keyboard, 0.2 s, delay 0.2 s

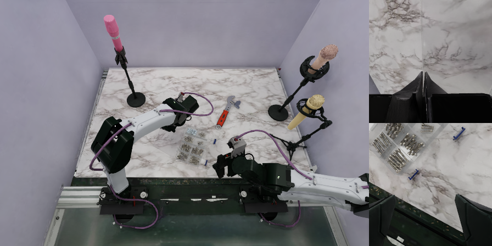R 167 745 241, -47 59 66, 88 21 43, 81. L -100 736 414, -34 81 48, 81 51 -29, 2. Camera 840, 1 86 50, 100 -1 0

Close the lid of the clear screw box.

R> x1 L> x2
